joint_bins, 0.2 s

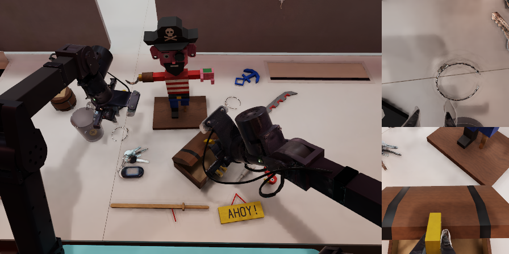R joints 38 74 50 -19 -6 -8, 286 -63 129, 47 52 -71, 74 -67 0, 10. L joints -8 120 103 -68 5 90, 418 232 64, 2 -10 -99, -99 13 -4, 21. Camera -21 -14 690, 54 2 -84, 2 -100 -1

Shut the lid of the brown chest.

126 124 105 145 127 126 13 128 128 128 128 128 128 58
